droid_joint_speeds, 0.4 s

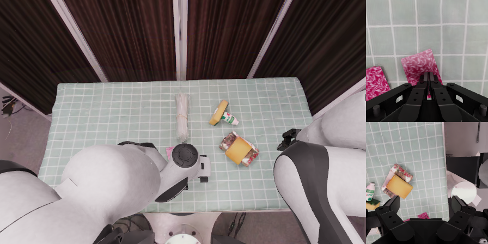R joints -1 -40 -1 -154 1 113 46, 329 -253 311, -3 2 -100, -100 4 3, 85. L joints -23 15 -10 -154 13 169 -5, 328 17 21, 0 0 -100, -100 -9 0, 1. Camera 186 12 886, 40 3 -92, 7 -100 0

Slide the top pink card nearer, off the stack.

[0.00, 0.00, 0.00, 0.00, 0.00, 0.00, 0.00, 0.00, 0.00, 0.02, 0.00, 0.02, 0.01, 0.00, -0.01, 1.00]
